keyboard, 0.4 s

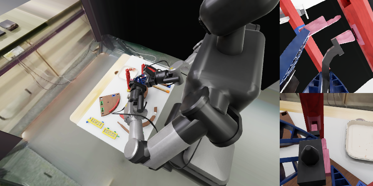R -6 788 571, -82 52 22, 25 -1 97, 12. L -11 720 553, 5 20 98, -88 -46 14, 10. Camera 910, 0 86 51, 100 0 0

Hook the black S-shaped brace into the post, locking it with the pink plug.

R> x12 L> a8 w1 x10
